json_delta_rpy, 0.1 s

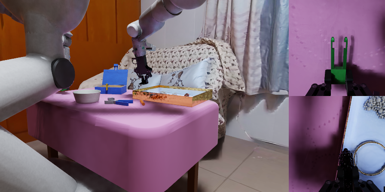R 410 -210 87, 36 -1 -93, -12 -99 -3, 10. L 344 237 39, -4 -1 -100, -20 98 0, 18. Camera -518 -566 180, 92 35 -17, 36 -93 -1

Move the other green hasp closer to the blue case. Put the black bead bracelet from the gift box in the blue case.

{"right": {"position": {"x": 5.4, "y": 12.8, "z": 0.3}, "rotation": {"roll": 0.2, "pitch": 0.2, "yaw": 1.3}, "grip": 0.00}, "left": {"position": {"x": -1.2, "y": -3.8, "z": 0.1}, "rotation": {"roll": 0.1, "pitch": 0.2, "yaw": 2.3}, "grip": 0.00}}
